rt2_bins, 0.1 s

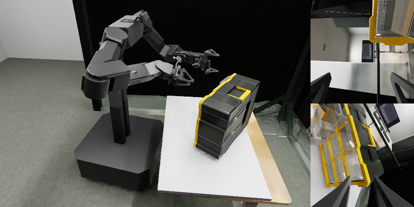R 522 -261 369, 90 19 -39, 43 -50 75, 39. L 641 95 328, 90 -42 10, 10 -3 -99, 98. Base. Camera 618 -1214 888, -22 79 -56, 96 27 0

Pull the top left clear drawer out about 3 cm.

0 127 128 128 128 128 128 153 127 129 124 128 130 128 0 128 128 128
